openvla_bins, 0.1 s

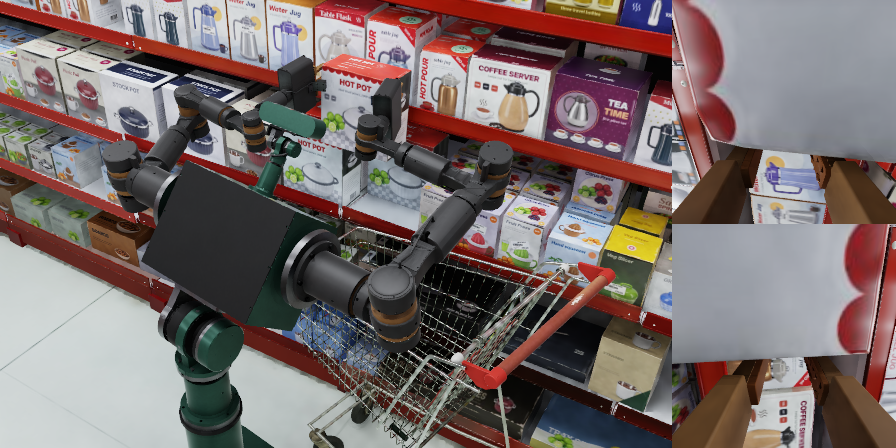R 161 -337 1900, 34 -62 71, -6 -76 -64, 23. L -35 -407 2002, 62 -53 58, 6 77 64, 26. Base. Head 0 30. Camera 1237, 0 -83 -56

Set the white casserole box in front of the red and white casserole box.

132 130 126 128 128 128 78 132 130 126 128 128 128 87 128 128 128 128 128
